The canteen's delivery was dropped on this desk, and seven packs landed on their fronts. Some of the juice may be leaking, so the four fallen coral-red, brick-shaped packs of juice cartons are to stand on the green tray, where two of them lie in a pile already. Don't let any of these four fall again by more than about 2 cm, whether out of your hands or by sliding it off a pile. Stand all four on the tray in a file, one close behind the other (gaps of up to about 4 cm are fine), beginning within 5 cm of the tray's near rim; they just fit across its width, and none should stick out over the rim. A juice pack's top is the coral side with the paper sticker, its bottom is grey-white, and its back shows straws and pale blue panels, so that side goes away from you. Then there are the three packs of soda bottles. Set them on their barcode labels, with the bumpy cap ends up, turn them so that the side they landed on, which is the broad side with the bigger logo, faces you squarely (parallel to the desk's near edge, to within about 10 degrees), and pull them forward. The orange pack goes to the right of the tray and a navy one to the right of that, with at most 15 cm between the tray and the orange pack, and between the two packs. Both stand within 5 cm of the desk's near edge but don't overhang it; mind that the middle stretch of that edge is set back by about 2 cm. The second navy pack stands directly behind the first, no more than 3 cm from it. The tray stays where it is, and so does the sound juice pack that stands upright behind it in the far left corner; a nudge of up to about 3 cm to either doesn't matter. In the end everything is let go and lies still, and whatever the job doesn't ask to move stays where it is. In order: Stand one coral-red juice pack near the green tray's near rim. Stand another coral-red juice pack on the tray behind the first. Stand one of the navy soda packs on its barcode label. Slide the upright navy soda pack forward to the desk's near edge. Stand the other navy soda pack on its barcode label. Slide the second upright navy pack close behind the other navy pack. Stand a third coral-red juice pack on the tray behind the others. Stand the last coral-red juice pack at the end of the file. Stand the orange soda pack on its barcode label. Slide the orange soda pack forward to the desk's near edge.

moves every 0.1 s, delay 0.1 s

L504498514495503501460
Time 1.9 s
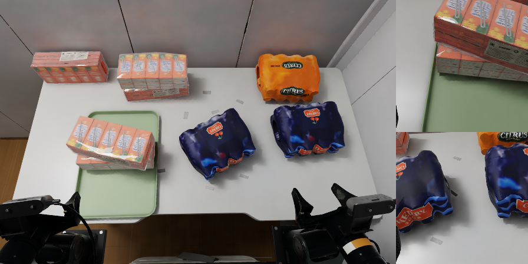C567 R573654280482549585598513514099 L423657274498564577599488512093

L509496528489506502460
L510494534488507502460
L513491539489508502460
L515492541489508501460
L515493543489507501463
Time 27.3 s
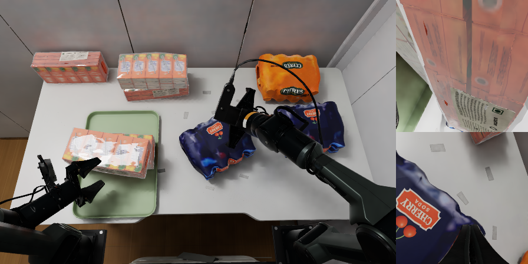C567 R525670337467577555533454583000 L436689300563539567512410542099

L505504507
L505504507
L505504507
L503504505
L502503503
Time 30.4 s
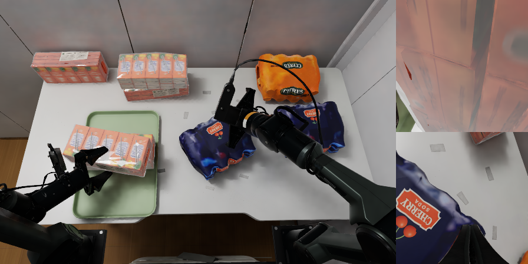C567 R525670337467577555533454583000 L439691308564538567508410544099

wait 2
L498501495
L497501490
L498501487
L500500485
L503500484
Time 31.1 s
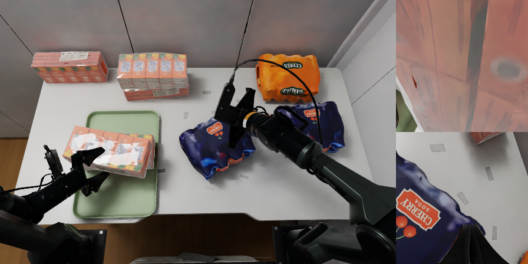C567 R525670337467577555533454583000 L436692307561538569508410543099

L505500484
L506500484
L506500484
L507500487500503499500
L508500490500503499500
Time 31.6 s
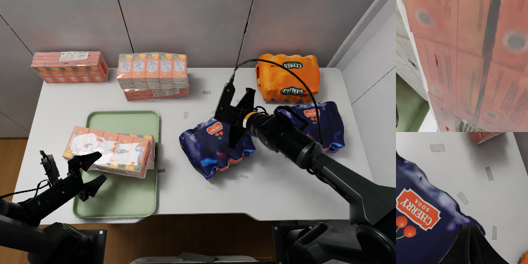C567 R525670337467577555533454583000 L434692303561539569509410543100

L509499492500503498500
L509499492500502498500
L509499492500502498500
L509499493500502498500
L508499494
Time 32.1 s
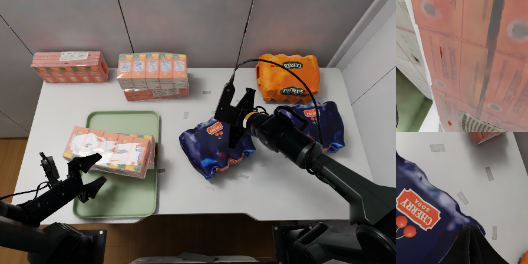C567 R525670337467577555533454583000 L435692302561538569508410543100

L505499496
L503499498
hold
hold
hold
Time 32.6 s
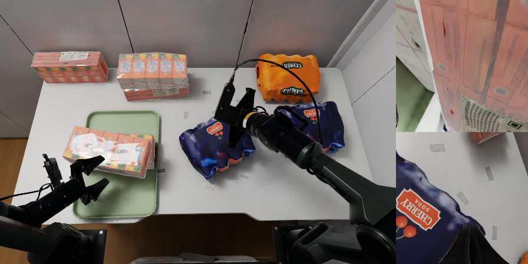C567 R525670337467577555533454583000 L437692301563538568509410543100

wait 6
L499500508500501500500
L499500513500503500500
L498499516500503500500
L496499516
L496499515
L497499514
